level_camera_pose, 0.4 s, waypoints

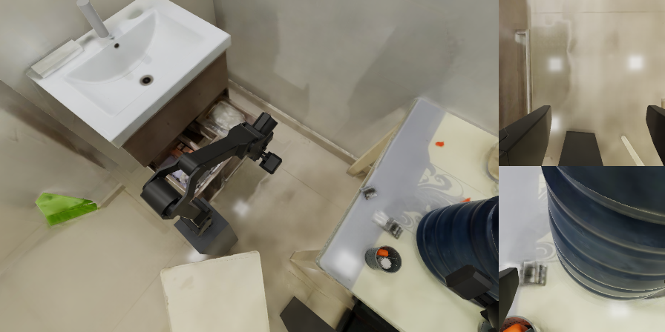R 518 552 -54, 50 67 55, 74 0 -67, 86. L 33 759 349, 21 95 24, 78 -1 -62, 54. Camera 1196, 0 93 38, 100 0 0
R630638237550567555574500433086 L508690337521595524578499438054

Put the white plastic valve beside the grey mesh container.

L476706347504598519591504460058
